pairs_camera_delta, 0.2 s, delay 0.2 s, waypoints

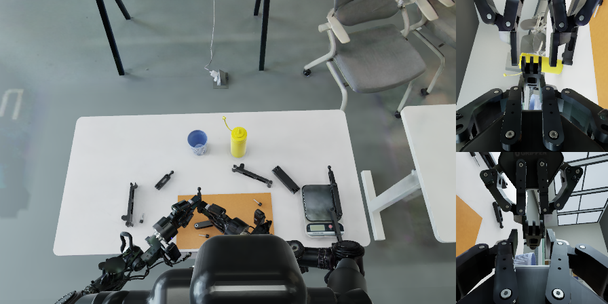R -82 192 1115, -79 -46 41, -5 -61 -79, 41. L -111 170 1131, 68 -62 39, 9 60 79, 21. Camera 1272, -1 -41 -91

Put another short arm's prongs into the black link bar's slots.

R: position x=-4 y=-4 z=+2 rotation rx=+0.1 ry=+0.0 rz=-0.1 grip=-31 | L: position x=-1 y=+1 z=+0 rotation rx=+0.0 ry=+0.2 rz=-0.1 grip=-11
